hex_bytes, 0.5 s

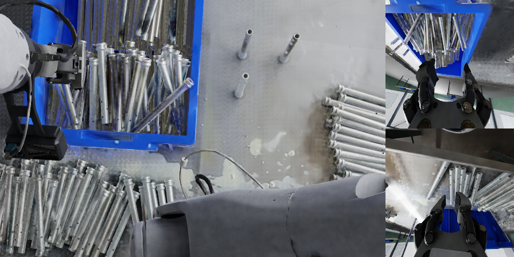R -29 929 -10, -3 99 11, -99 -2 -11, 21. L -188 743 205, 15 97 20, -99 14 6, 60. Camera 968, 0 99 16, 100 0 0

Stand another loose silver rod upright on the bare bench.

7FB7F380C80C7F17FAD48800800800800800800812
